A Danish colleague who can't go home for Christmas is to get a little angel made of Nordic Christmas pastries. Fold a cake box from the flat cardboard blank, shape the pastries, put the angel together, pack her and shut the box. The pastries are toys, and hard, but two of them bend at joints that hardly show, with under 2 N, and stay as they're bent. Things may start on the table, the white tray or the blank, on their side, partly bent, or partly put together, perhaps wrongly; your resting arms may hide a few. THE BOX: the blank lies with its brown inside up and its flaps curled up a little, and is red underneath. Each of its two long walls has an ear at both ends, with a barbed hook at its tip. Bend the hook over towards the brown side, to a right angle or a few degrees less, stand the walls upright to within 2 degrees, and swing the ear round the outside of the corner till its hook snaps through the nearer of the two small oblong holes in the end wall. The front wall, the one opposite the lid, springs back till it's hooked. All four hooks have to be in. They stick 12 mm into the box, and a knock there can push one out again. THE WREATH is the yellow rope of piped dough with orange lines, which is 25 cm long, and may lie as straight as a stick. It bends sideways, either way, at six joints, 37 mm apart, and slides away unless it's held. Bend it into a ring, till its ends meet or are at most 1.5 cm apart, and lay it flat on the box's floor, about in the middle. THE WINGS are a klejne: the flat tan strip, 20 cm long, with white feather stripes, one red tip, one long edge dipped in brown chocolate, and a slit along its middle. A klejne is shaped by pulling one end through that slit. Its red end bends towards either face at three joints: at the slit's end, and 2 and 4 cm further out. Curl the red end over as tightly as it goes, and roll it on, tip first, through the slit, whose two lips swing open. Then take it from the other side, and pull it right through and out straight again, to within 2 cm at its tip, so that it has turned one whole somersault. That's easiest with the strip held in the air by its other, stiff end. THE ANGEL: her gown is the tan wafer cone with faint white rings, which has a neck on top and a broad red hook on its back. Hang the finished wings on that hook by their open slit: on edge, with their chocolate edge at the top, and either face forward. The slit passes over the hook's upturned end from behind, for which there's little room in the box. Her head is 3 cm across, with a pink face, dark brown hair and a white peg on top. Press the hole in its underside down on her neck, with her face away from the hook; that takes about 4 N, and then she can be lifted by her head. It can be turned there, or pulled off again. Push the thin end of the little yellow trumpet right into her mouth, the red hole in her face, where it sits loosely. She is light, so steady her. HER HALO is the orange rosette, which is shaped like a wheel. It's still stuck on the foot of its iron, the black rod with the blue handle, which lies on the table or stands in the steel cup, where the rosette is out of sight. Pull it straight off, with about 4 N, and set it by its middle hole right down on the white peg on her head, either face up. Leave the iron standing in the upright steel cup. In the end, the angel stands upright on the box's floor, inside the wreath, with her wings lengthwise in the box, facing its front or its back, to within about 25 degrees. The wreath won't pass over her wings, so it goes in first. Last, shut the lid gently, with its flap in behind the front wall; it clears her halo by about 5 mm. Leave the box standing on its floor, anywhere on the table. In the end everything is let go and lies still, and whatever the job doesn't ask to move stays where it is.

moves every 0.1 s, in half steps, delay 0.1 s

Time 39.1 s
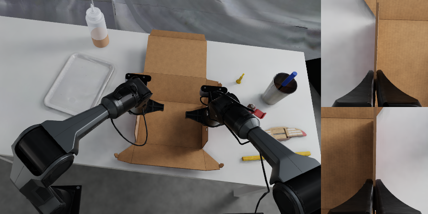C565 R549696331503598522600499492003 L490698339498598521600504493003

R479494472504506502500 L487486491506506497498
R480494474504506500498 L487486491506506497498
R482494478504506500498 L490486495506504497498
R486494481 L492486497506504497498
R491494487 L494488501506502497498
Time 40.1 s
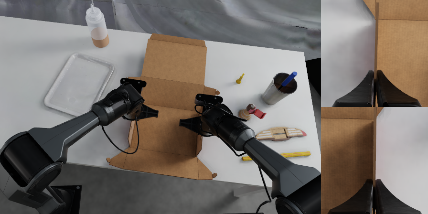C565 R544696324504597522599498488002 L486698335498598521599504489003

R495494494 L498488504506502495498
R498494496 L501488508506502497498
R498494496 L503488508
R498494496 L503488508
R498494496 L503488508
R498494498 L503488508
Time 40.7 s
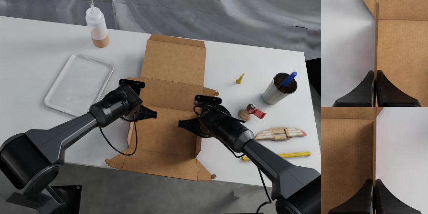C565 R543696323504597522599498487002 L485698334499598521599504488003

R498494498 L503488508
R500494500 L503488508
R500494500 L503490506
R500494502 L503492506
R500494502 L503492506
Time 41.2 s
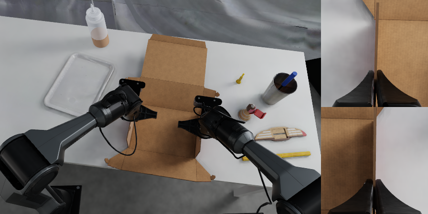C565 R543696322505597522599499486002 L486697334499598522599503487003

R500494502 L503492506
R500494502 L503492506
R500494502 L503492506
R500496502 L503494506
R500496502 L503494506
L503496506
L503496506
L503496506
L503496506
L502496504
L502496504
L500498504
L500498504
L500498504
L502498504
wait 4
R500500500500500500524 L500500502500498498524
R500500500500500500524 L500500502500498498524
R500500500500502500516 L498500500498500500516
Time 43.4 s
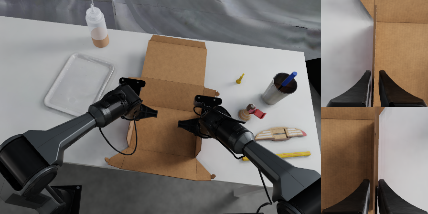C565 R543696323504597523599498487017 L487696335501597524599502488017

L493506493
L491508489494500505500
R504502500 L489510487494500505500
R504502502 L489510487494500505500
R504502502 L489510487494502505500
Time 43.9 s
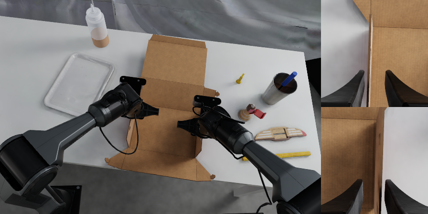C565 R543695323504597523599499488025 L488695336503597526599500488025

R504502500 L487510487495502507500
R504502500 L487512487493502507500
R504502500 L487512487493500507500
R504464504500502504500 L490470483495502507505
R507428507501502506500 L496430478496504504505
R507428534504500518507 L522424478502510504526
R513450557506500526507 L544442476508518503524
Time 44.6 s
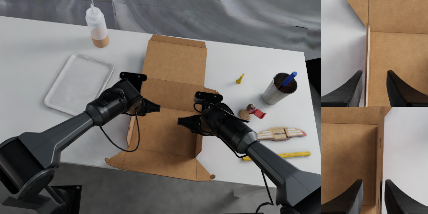C565 R542689324502597524599501487027 L489687337505596528599499488035

R512476563506500528500 L548472478508520503512
R508488570509500529506 L547514482508518503521
R507496576509500531506 L547546488510516501521
R507502576507498530500 L549564492510516501511
R507504580509498531506 L541586492508514503508
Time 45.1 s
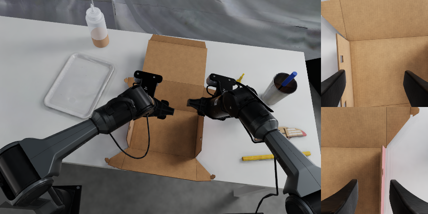C565 R545683336484595528597520488037 L501682336512592538597497476072

R507506580509498531506 L533596491507512505507
R507508582511500531500 L527600492507510505500
R510514585511500533506 L517600492503508506500
R510518591511502535505 L511600493503506506500
R511518581509502529500 L501586492501504508500
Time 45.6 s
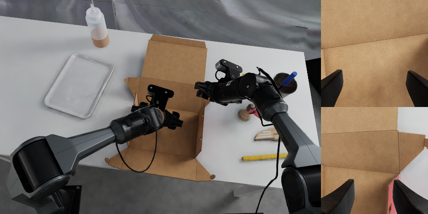C565 R546684350463587532590542491046 L510697336517588544595497468079

R513522581509502529506 L495580490499502508500
R513526583511502531506 L487578491497502508500
R513528575509500529500 L483572491495500508500
R512530569509500529500 L481564490495500510500
R512530563506500528500 L481552490495500510500
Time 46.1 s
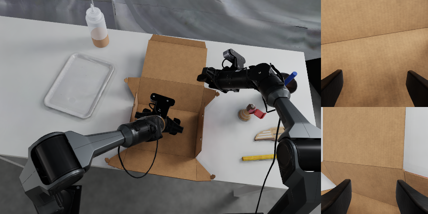C565 R547687367446575538580560494052 L512709336519587545594497467079

R511528555506500524500 L481546490495500510500
R510526547504500520500 L479542490495500510500
R507520532501500514500 L479536490495500510500
R506518526501500512500 L477534490497500510500
R508518521501500512500 L477534490497500510500
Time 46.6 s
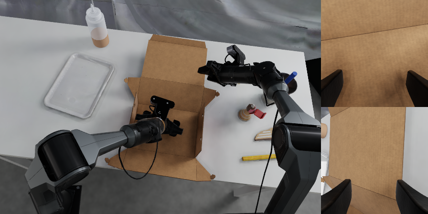C565 R548692376437566541571570497052 L513713336519587545594496467079

R508518521501502510500 L477536490495500512500
R510518519501502510500 L479534490495500512500
R508516517501502510500 L479534488495500512500
R508516517501500510500 L479532490495500510500
R510516517501500508500 L479530490497500510500
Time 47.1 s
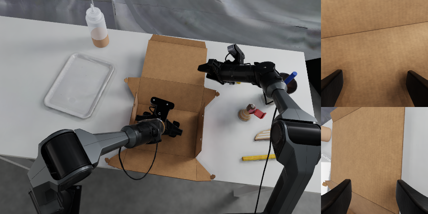C565 R549694380433562541567574498052 L513715336519587545594497467079

R509514511499502506500 L479528490497500510500
R507512507 L477528490495498510500
R506508503 L477526490495498510500
R506508503 L475526490495500512500
R506508501 L477524490495500510500
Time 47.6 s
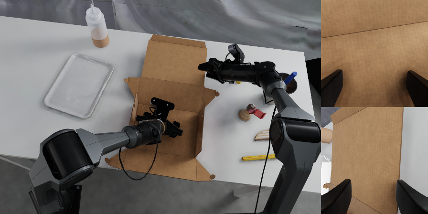C565 R549694381432560542566575498052 L513716336519587545594497467079

R506508501 L477524490495500510500
R506510501 L477524490495498510500
R506510501 L477524490495498510500
R506510501 L477524490495498510500
R506510501 L477524490495500510500
R506510501 L477524490495500510500
R506508501 L477524490495498510500
R504504500 L477522490495498510500
L477522490497498510500
L477522490497498510500
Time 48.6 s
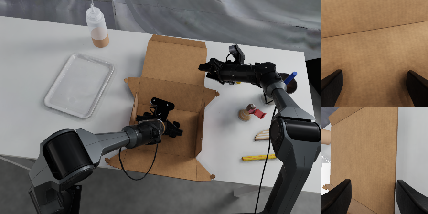C565 R550696382432560542565576497052 L513716336519587545594497466079

L477522490495498510500
L477522490495498510500
L477522490495498510500
R488514505 L477522490495498510500
R477528512 L477522490495498510500
R467538517 L477522490495498510500
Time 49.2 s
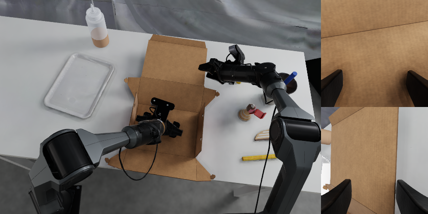C565 R550696382431560542564576497052 L513716336519587546594497466079

R462542519 L477522490495498510500
R471506511506500497500 L477522490495498510500
R482472500510496495500 L479520492495498508500
R491448487517490490500 L481520492497498506500
R494438476523484486500 L483518493497496506500
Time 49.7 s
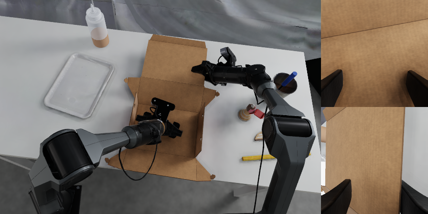C565 R544701383431560541565576498052 L513716336519587545593498465079

R491430469530478481500 L483518493497496506500
R491426465532476481500 L483518493497496506500
R490426461532476481500 L483518493497496506500
R488430457532476481500 L483520493497496506500
R486434453533476483500 L483520493497496506500
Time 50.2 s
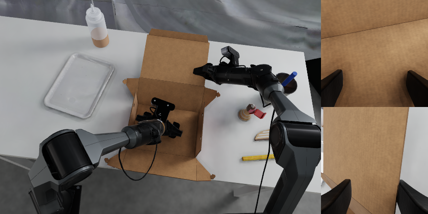C565 R544692376432561541571568518052 L513716336519587546593498464079

R483438449533476483500 L483520493496496504500
R481442445531476483500 L483520493496496504500
R479444444531476483500 L483520493494496505500
R477448442529474485500 L483520493495496507500
R474452438529474485500 L483520493497496506500
